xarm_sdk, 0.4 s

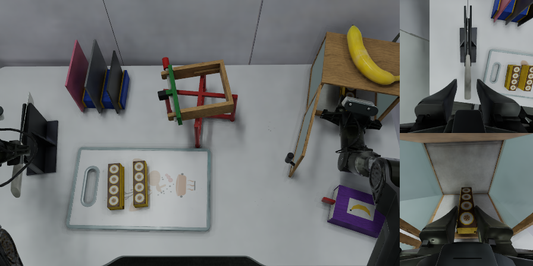R 529 -384 59, 93 -19 -33, -21 -98 -2, 33. L 303 454 183, 13 6 -99, 12 -99 -5, 41. Camera 5 4 999, 41 2 -91, 2 -100 -2
right.set_servo_cartesian([528.9, -383.9, 58.7, -177.2, -71.0, -14.5])
right.set_gripper_position(282)
left.set_servo_cartesian([302.5, 454.2, 182.9, -177.3, -7.8, 6.5])
left.set_gripper_position(352)

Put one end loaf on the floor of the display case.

right.set_servo_cartesian([537.3, -385.5, 45.0, -179.6, -69.6, -12.3])
right.set_gripper_position(267)
left.set_servo_cartesian([300.5, 453.4, 180.9, -177.6, -7.5, 6.7])
left.set_gripper_position(360)
